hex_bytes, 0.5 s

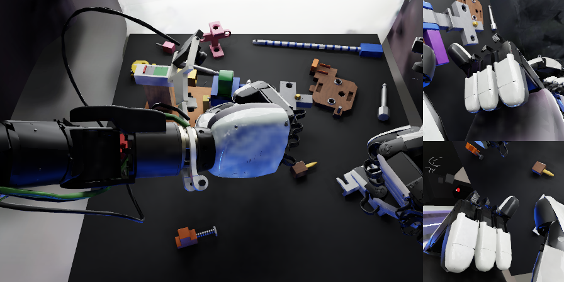R 179 367 216, -24 90 37, 60 -16 78, 23, tips 40 96 67, 43 48 72, 23 74 4, 38 72 -9, 49 71 -26. L 39 394 317, 10 82 56, 99 -2 -14, 16, tips 34 -94 73, 34 -50 74, 17 -76 7, 31 -76 -4, 42 -80 -24. Camera 463, -2 83 56, 100 3 0

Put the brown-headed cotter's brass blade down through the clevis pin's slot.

800800800800800800B2180080080080080080080080080080080080080080080079B7F772780080A7FDBDB7FF7F4804800800800800800800800800800800800800
